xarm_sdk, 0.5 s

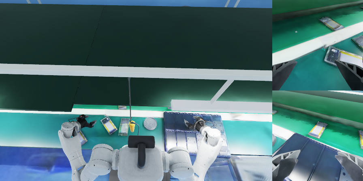R 362 -405 151, 76 32 -56, 40 -92 3, 79. L 358 413 104, 65 -37 -66, -47 -88 3, 79. Camera -121 19 1244, 57 2 -82, 4 -100 0
right.set_servo_cartesian([361.9, -405.0, 150.8, 177.4, -55.7, 25.7])
right.set_gripper_position(850)
left.set_servo_cartesian([357.6, 413.1, 104.2, 177.2, -48.5, -25.8])
left.set_gripper_position(850)

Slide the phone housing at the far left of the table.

left.set_servo_cartesian([316.6, 498.9, 38.1, 171.7, -26.0, -30.8])
